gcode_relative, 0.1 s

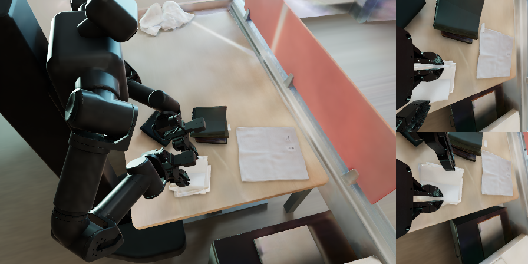R 195 -173 96, 43 -3 -90, -20 -98 -6, 10. L 260 -63 96, 40 -15 -90, -21 -97 7, 10. Camera 116 -663 1122, 15 57 -81, 97 -25 0

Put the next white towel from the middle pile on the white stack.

T1 G91 G1 X0.2 Y-1.9 Z-7.9 A-0.1 B-0.1 C0.0 S0.0
T2 G91 G1 X0.6 Y0.8 Z-7.5 A0.0 B0.0 C0.2 S0.0
